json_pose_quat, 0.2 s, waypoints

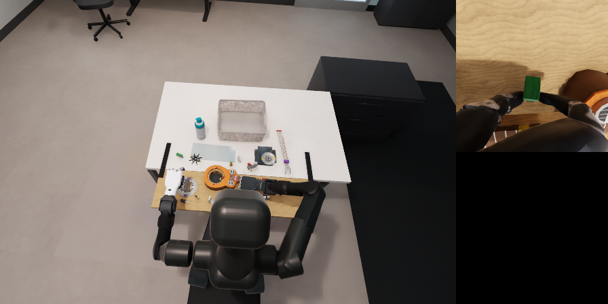R 412 -51 48, 13 9 -99, 3 99 10, 11, tips -16 98 166, -15 137 176, -33 104 137, -39 104 115, -53 104 115. L 415 296 176, 54 -43 -72, 78 -7 62, 33, tips 42 106 148, 42 165 146, 50 116 106, 63 116 91, 86 113 82. Camera -88 29 1286, 52 3 -86, 8 -100 2
{"right": {"position": [0.412, -0.051, 0.048], "rotation": [0.064, 0.019, 0.997, 0.048], "gripper": 0.011, "thumb": [-0.016, 0.098, 0.166], "index": [-0.015, 0.137, 0.176], "middle": [-0.033, 0.104, 0.137], "ring": [-0.039, 0.104, 0.115], "little": [-0.053, 0.104, 0.115]}, "left": {"position": [0.415, 0.296, 0.176], "rotation": [0.362, 0.726, 0.579, 0.083], "gripper": 0.033, "thumb": [0.042, 0.106, 0.148], "index": [0.042, 0.165, 0.146], "middle": [0.050, 0.116, 0.106], "ring": [0.063, 0.116, 0.091], "little": [0.086, 0.113, 0.082]}}

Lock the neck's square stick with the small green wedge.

{"right": {"position": [0.410, -0.050, 0.053], "rotation": [0.069, 0.057, 0.992, 0.085], "gripper": 0.000}, "left": {"position": [0.409, 0.262, 0.172], "rotation": [0.379, 0.732, 0.559, 0.090], "gripper": 0.038, "thumb": [0.042, 0.107, 0.148]}}
